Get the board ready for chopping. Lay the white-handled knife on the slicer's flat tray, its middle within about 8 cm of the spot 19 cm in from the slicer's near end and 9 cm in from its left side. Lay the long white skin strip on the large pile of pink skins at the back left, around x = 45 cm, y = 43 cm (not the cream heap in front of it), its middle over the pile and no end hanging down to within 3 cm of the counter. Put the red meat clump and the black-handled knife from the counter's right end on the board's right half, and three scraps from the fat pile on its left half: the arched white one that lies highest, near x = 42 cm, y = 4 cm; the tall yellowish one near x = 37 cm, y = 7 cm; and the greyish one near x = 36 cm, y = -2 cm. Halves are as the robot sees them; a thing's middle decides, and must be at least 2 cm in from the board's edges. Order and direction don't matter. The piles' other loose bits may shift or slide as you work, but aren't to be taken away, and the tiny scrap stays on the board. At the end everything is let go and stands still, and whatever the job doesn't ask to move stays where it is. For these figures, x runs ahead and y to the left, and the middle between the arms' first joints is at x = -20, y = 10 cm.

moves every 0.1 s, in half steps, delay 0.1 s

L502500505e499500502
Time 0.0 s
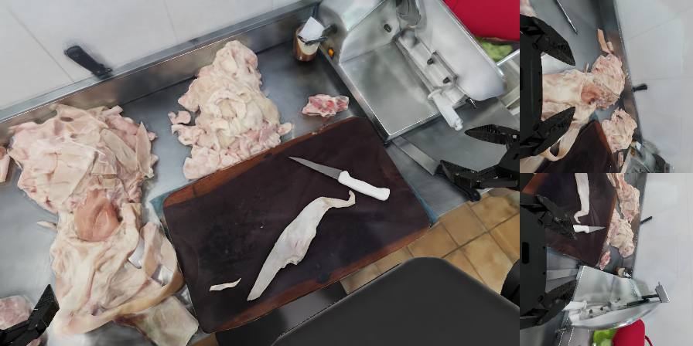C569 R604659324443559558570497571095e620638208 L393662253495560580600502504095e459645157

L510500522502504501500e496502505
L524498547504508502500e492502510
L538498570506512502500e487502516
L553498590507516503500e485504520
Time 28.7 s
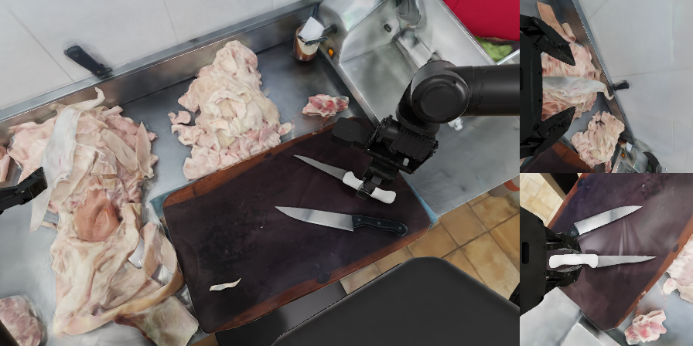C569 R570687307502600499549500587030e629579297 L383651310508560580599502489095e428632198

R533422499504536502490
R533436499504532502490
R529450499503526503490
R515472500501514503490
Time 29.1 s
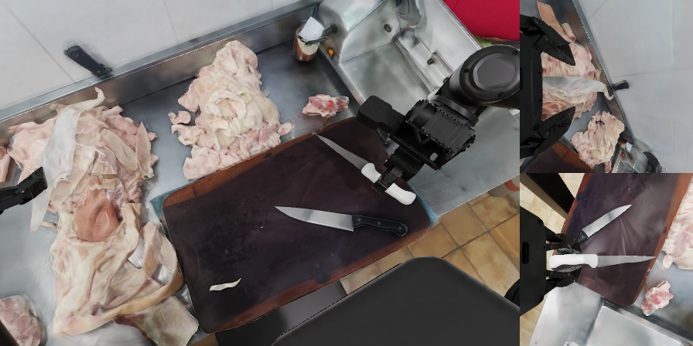C569 R576674305502600500568499574030e639578288 L383651310508560580599502489095e428632198

R505490504
R498496504
R498498504
R498498504
R498498504
R498498504
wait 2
R501502509e498500504
R501506529504502500490e494498508
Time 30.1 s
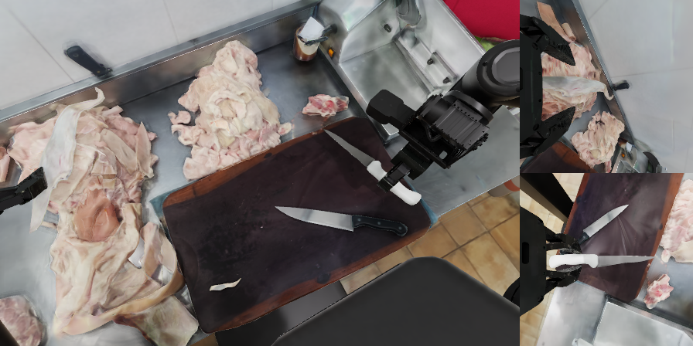C569 R578671305501600500570499571030e641578285 L383651310508560580599502489095e428632198

R504512552504502500490e487498514
R508516575506502500490e480500522
R512518594509502499490e476502527
R515522604507502499490e469504532
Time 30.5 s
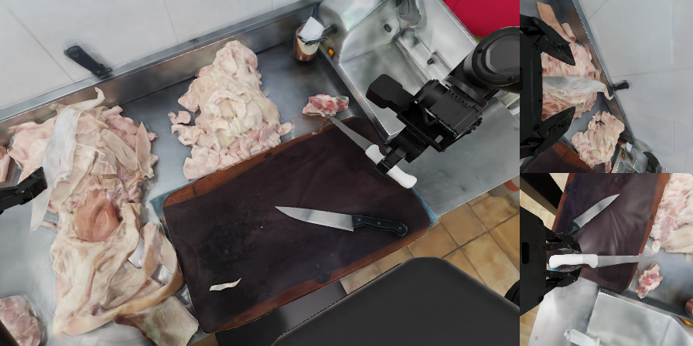C569 R579673319500600505571496570030e638577289 L383651310508560580599502489095e428632198

R516522611507504499490e463506536
R520522613505506498490e460510538
R525524606503508499490e457516536
R527526596498508499490e456522533
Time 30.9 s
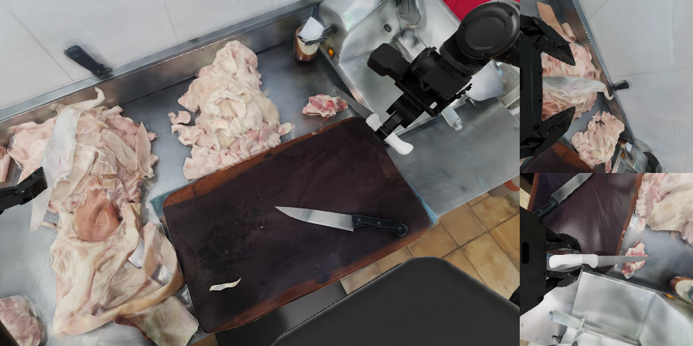C569 R582677343501599511573492567030e631579295 L383651310508560580599502489095e428632198

R531528580496510500490e456526532
R529530564494512500490e456528527
R533532546492514499490e458530523
R528534531489514500490e461530520
